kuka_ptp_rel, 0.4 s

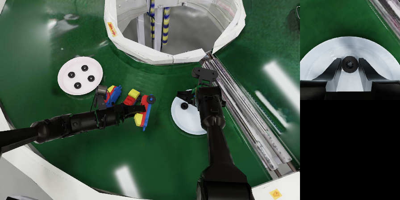R joints 13 133 -108 -6 47 15, 543 -187 19, 41 1 -91, 2 -100 0, 27. L joints -24 113 -53 48 -56 -105, 406 -17 132, 51 -85 -15, 8 22 -97, 31. Camera 168 -115 748, 41 13 -90, 27 -96 -1

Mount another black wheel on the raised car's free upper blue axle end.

R: PTP_REL {A1 0.35, A2 -2.39, A3 -4.66, A4 1.15, A5 7.72, A6 -1.06}
R: GRIP(0.0)
L: GRIP(0.0)
